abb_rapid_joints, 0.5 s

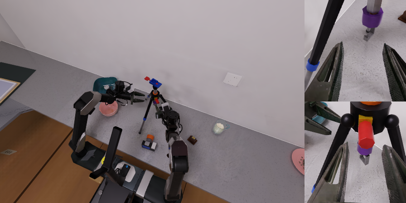R joints 26 98 -53 -42 18 -5, 401 -77 289, 70 70 -13, 71 -70 1, 34. L joints -17 115 -71 -30 -46 15, 449 71 228, 39 -90 -21, -92 -40 1, 42. Camera -161 -277 1152, 54 24 -81, 41 -91 0
T_ROB_R: MoveAbsJ [25.7,98.4,-52.7,-42.3,17.9,-5.0], vmax, fine, tool0;
T_ROB_R: g_MoveTo 34.2;
T_ROB_L: MoveAbsJ [-16.8,115.2,-70.9,-29.5,-46.1,15.1], vmax, fine, tool0;
T_ROB_L: g_MoveTo 41.8;

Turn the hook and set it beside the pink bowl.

T_ROB_R: g_MoveTo 33.2;
T_ROB_L: MoveAbsJ [-21.1,119.4,-65.5,-47.7,-42.8,8.8], vmax, fine, tool0;
T_ROB_L: g_MoveTo 41.3;
